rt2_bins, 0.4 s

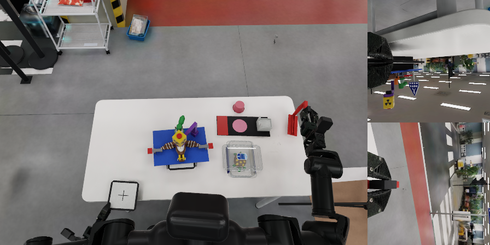R 599 -607 210, 93 -25 -27, -28 -96 -4, 15. L 196 386 38, 89 -46 1, -3 -4 100, 5. Camera 1 41 1280, 45 -2 -89, -3 -100 1

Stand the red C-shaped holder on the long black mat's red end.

0 106 172 150 164 136 122 255 128 90 163 153 97 131 255
